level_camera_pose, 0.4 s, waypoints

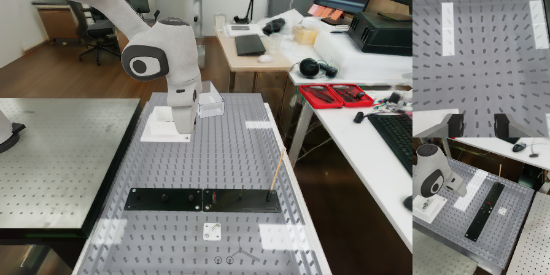R -42 402 551, 11 99 -2, -8 -1 -100, 28. Camera 504, 0 63 77, 100 0 0
R490600388511599498492499400028

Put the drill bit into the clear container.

R515603351524597496484499401028
